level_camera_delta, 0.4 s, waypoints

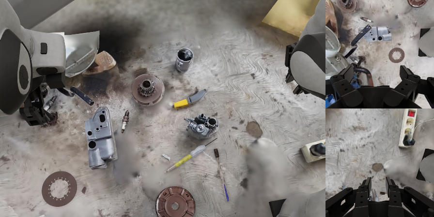R 329 736 368, 3 100 -6, 38 -7 -92, 28. L -250 638 281, -1 100 0, 13 0 -99, 85. Camera 1019, 0 93 38, 100 0 0

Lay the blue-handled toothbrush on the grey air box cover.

R472544475491472503501 L505419488499498499500
